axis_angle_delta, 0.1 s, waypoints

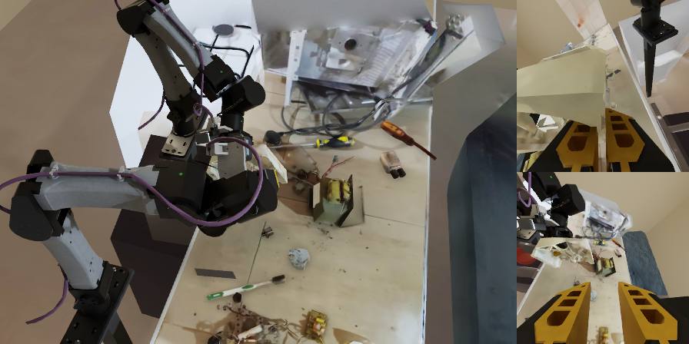R 315 -81 332, 19 88 -43, 90 2 44, 31. L 203 63 155, 16 -88 -45, -87 9 -48, 5. Camera 452 -639 1040, -15 62 -77, 97 25 1

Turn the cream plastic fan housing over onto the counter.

right position: -0.8 2.9 1.0; rotation: 0.19 -0.45 0.87 14.3; gripper: 3.0
left position: 1.0 -1.6 3.8; rotation: -0.58 -0.71 -0.39 18.6; gripper: 0.0
